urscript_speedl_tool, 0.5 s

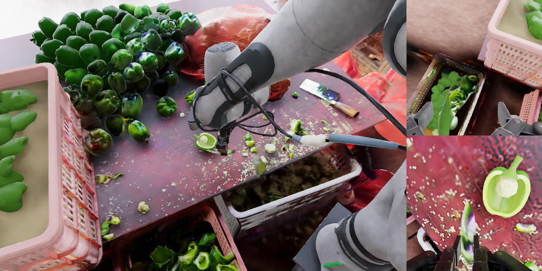R 73 718 444, 8 98 -19, 18 17 97, 21. L -465 383 -176, -34 88 34, 73 2 68, 89. Camera 1138, 1 82 57, 100 -1 0

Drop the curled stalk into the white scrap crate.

speedl(in_tool([-0.092, -0.052, 0.016, 0.07, -0.06, -0.30]), a=5) # right
rq_move(255) # right
speedl(in_tool([0.000, 0.000, 0.000, 0.00, 0.00, 0.00]), a=5) # left
rq_move(0) # left
